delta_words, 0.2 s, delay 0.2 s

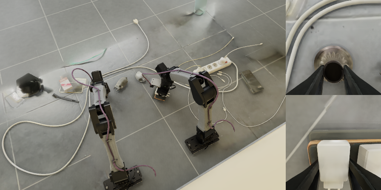R 123 1046 585, -16 99 6, 34 0 94, 43. L -277 1045 588, -19 90 39, 90 0 43, 31. Camera 1090, 0 88 47, 100 0 0

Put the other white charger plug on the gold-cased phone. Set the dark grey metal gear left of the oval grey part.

R left 1 up 1 tipaway 0 close 43 L left 1 up 2 away 1 tipaway 0 close 31
